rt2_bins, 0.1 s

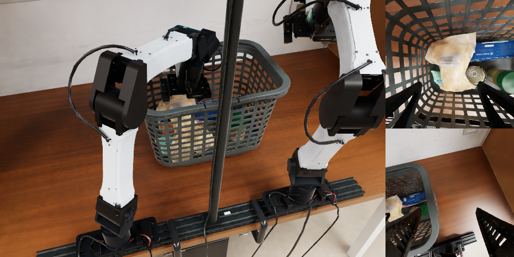R 260 -322 370, 58 -16 -80, -27 -96 0, 97. L 305 10 197, 36 9 -93, -2 -99 -10, 93. Camera -440 169 791, 71 -18 -68, -25 -97 0

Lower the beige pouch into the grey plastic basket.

0 128 128 128 128 128 128 1 125 136 149 124 120 108 11
